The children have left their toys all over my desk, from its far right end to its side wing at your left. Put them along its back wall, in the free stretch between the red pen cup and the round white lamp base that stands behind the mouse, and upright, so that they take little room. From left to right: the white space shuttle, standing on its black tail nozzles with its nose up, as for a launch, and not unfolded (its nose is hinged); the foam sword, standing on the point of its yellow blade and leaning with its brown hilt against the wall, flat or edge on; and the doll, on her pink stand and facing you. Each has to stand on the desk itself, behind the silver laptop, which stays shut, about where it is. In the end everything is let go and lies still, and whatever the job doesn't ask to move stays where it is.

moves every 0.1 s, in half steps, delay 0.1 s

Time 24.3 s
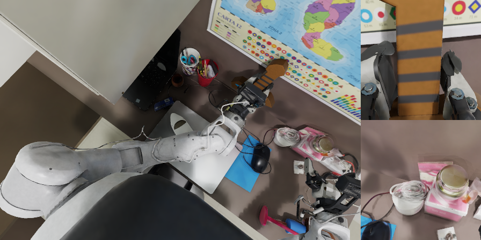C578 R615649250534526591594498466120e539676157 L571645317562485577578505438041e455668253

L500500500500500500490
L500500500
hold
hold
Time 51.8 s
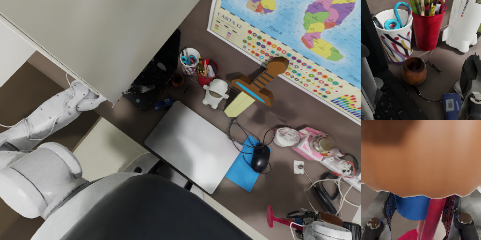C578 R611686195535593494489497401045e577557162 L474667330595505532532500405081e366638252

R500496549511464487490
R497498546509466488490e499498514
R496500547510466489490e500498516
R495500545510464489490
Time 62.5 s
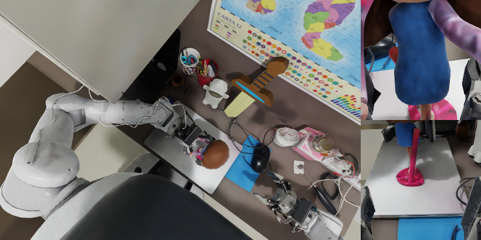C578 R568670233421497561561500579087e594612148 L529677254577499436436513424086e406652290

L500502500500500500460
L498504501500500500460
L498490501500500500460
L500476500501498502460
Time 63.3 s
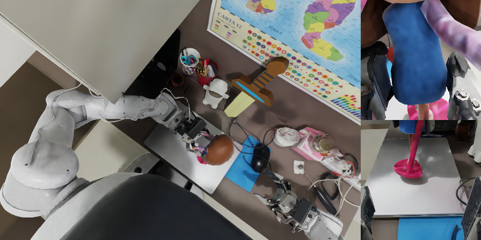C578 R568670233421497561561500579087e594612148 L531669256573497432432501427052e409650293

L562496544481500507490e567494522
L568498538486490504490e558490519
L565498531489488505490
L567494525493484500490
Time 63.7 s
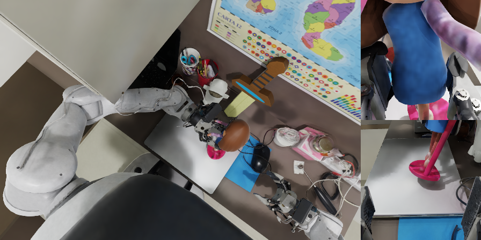C578 R568670233421497561561500579087e594612148 L545668266576491435434487426052e422650295

L568490524497478495490
L567488522497476495490
L568488520497474495490
L569486517499470494490
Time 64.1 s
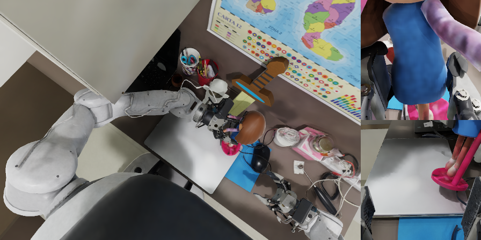C578 R568670233421497561561500579087e594612148 L557667270584488448446487417052e428653293

L568486515503466493490
L567488513506466494490
L565486510506466494490
L560488510506464494490
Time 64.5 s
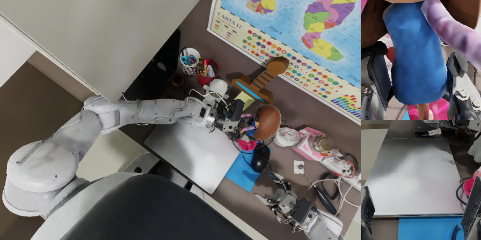C578 R568670233421497561561500579087e594612148 L574665275595486474472493404052e435657288

L554492507507464496490
L548496506509464499490
L540500504508464502490
L533504501507464503490
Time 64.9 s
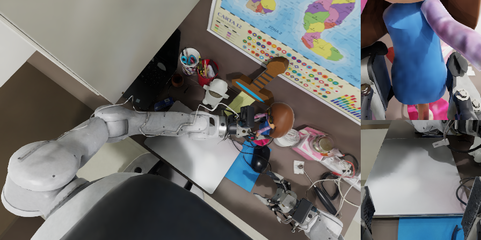C578 R568670233421497561561500579087e594612148 L584665278599486501501500400052e442661280

L526508496507466503490
L521512496506466506490
L514518496505464509490
L509518495503464510490e531514446
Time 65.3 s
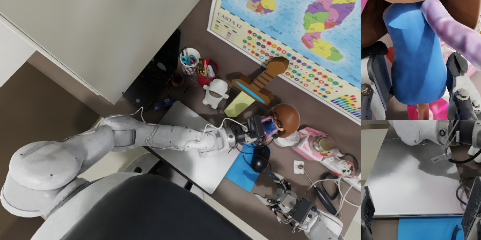C578 R568670233421497561561500579087e594612148 L587667280597490524525506403052e448664273

L504526495502466511490e531512444
L502530499502464511490
L508534505501472509490
L514530501500484507490
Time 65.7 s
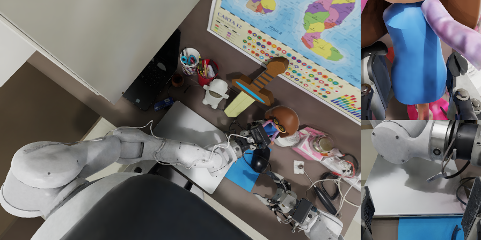C578 R568670233421497561561500579087e594612148 L588673281588496548548511413052e454665263

L512526509500486507490
L510516508499488503490e521498466
L511508507e515500470
L509510506
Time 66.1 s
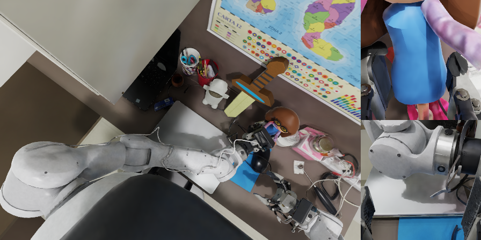C578 R568670233421497561561500579087e594612148 L590677282583499556556513418052e460664257

L508506509
L510504505
L510502505
L510502505
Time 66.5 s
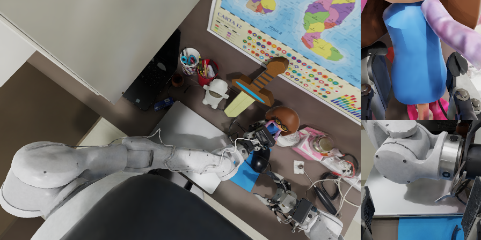C578 R568670233421497561561500579087e594612148 L592679283583499556556512418052e462664255

L509500506
L507498503
L503496501
L502496499
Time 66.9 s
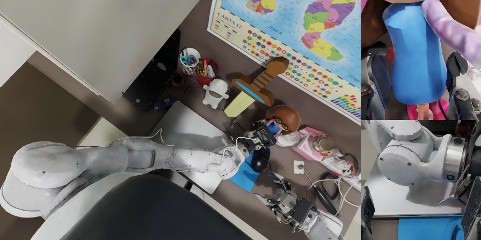C578 R568670233421497561561500579087e594612148 L593680284583499556556512418052e463663255

L502496499
L502496499
L502496499
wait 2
L500502500
L500508500
L500514500
L499516498
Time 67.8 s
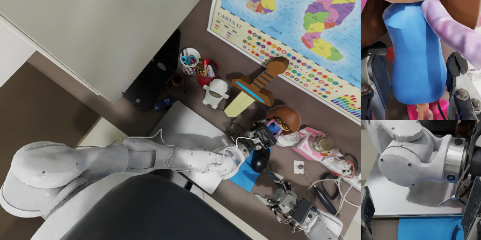C578 R568670233421497561561500579087e594612148 L593680284583498556556512418052e464663254

L499514498
L500516500
L500514500
L500514500
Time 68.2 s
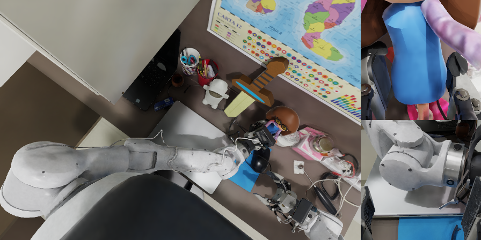C578 R568670233421497561561500579087e594612148 L594682284583498556556512418052e464663254

L499516498
L499514498
L498520501
L500500500500500500490
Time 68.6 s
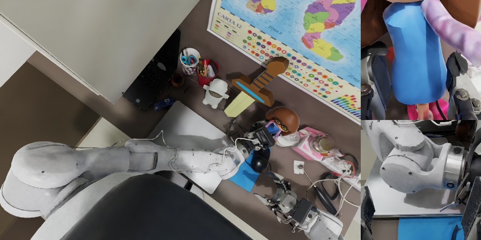C578 R568670233421497561561500579087e594612148 L594683283583497556556512418052e465662253

L500500500
hold
hold
hold
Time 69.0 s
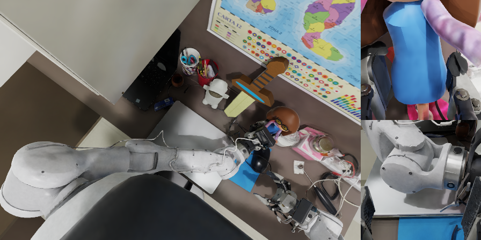C578 R568670233421497561561500579087e594612148 L594683284583497556556512418052e465662253

L499502498500500500533
L499502498500500500533
L488502491500502500527
L475502482500502500508
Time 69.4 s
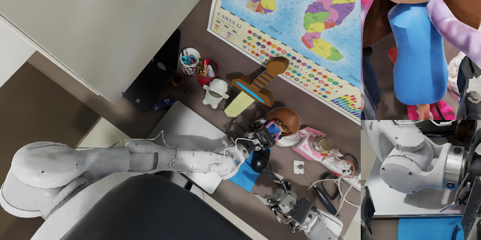C578 R568670233421497561561500579087e594612148 L594682283583497556556512418079e464663253

L455502471500504500500
L443500460
L443502460500506500500
L466500471
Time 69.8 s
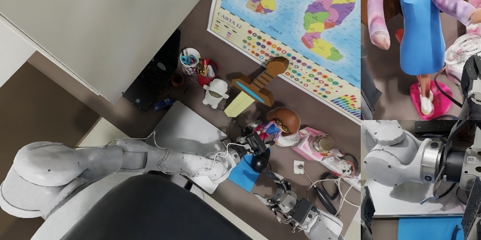C578 R568670233421497561561500579087e594612148 L585682277584497554554512417083e455667254

L470500478e464516482
L468498478500502500500e462516476
L467508480
L473506486498502501500
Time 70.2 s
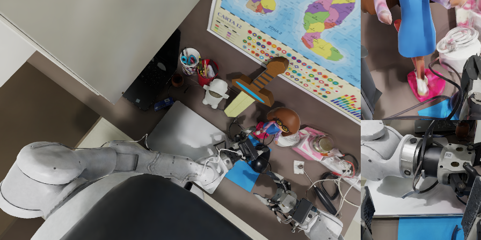C578 R568670233421497561561500579087e594612148 L579681272585496552552513416083e447670252

L480502486
L485502490e480508479
L488502491e482508474
L488506496
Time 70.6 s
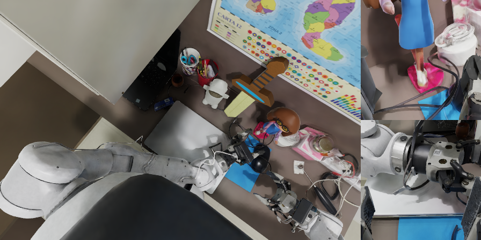C578 R568670233421497561561500579087e594612148 L575681270586496551551513415083e443672250

L490502495
L488502496498502501500
L487502494
L489502493e484504477
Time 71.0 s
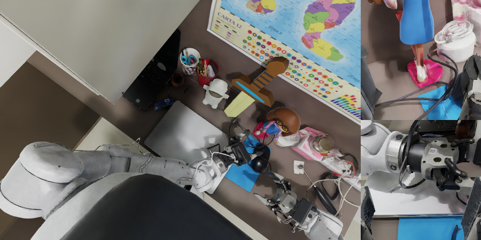C578 R568670233421497561561500579087e594612148 L573681269586497551551512415083e440673248

L494502494e490504476
L496506500
hold
hold
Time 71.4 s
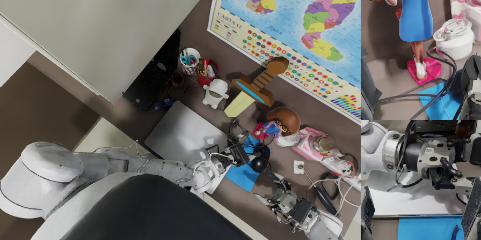C578 R568670233421497561561500579087e594612148 L572681268586497550550512414083e439673246

hold
hold
hold
hold
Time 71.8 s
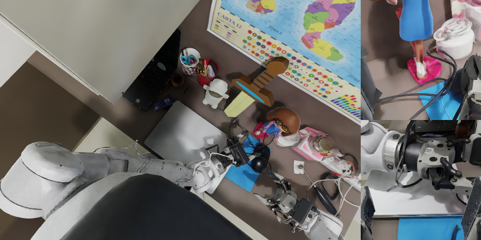C578 R568670233421497561561500579087e594612148 L572681268586497550550512414083e439673246

hold
hold
hold
hold
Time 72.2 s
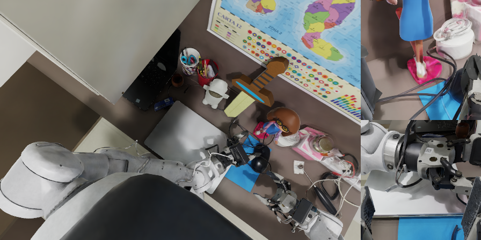C578 R568670233421497561561500579087e594612148 L572681268586497550550512414083e439673246

hold
hold
hold
hold
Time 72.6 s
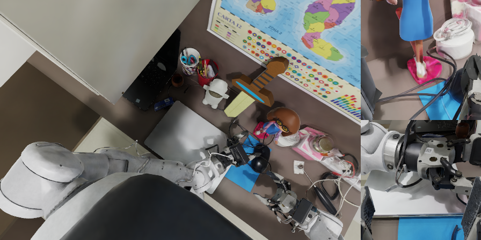C578 R568670233421497561561500579087e594612148 L572681268586497550550512414083e439673246

done
